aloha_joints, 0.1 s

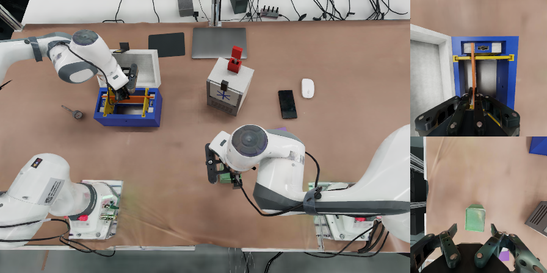R joints 50 -4 27 -137 0 135 -19, 107 -50 189, 0 -1 -100, 99 10 0, 85. L joints 71 53 -84 -137 66 118 33, 459 415 104, -1 2 -100, -100 2 1, 6. Camera -16 32 933, 31 2 -95, 0 -100 -2
[1.242, 0.924, -1.466, -2.383, 1.147, 2.062, 0.583, 0.07, 0.877, -0.062, 0.465, -2.399, 0.007, 2.355, -0.329, 1.00]

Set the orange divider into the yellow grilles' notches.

[1.254, 0.924, -1.453, -2.400, 1.172, 2.089, 0.584, 0.00, 0.877, -0.062, 0.465, -2.399, 0.007, 2.355, -0.329, 1.00]
